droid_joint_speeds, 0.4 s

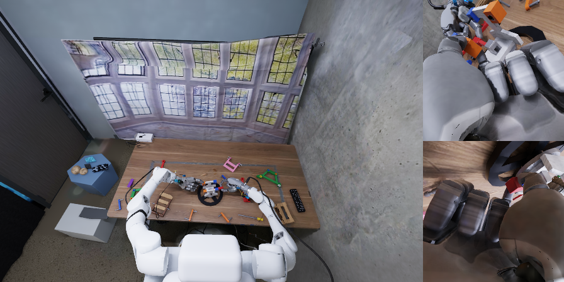R joints -43 -37 -27 -73 -8 35 24, 514 -72 59, -17 71 -69, -98 -21 3, 13, tips -48 -157 229, -47 -177 229, -23 -147 130, -4 -151 127, 16 -156 123. L joints 6 38 60 -59 -59 55 -46, 518 60 113, -37 -91 21, -7 -19 -98, 21, tips -66 151 222, -66 181 222, -30 149 127, -9 149 125, 11 154 120. Camera -87 5 1293, 65 0 -76, 2 -100 1

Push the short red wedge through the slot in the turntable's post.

[-0.02, 0.01, 0.00, -0.04, -0.02, -0.04, -0.02, 1.00, 0.000, 0.000, 0.000, 0.000, 0.000, 0.000, 0.000, 0.000, 0.000, 0.000, 0.000, 0.000, 0.000, 0.000, 0.000, 0.00, 0.00, 0.00, 0.00, 0.00, 0.00, 0.00, 1.00, 0.000, 0.000, 0.000, 0.000, 0.000, 0.000, 0.000, 0.000, 0.000, 0.000, 0.000, 0.000, 0.000, 0.000, 0.000]
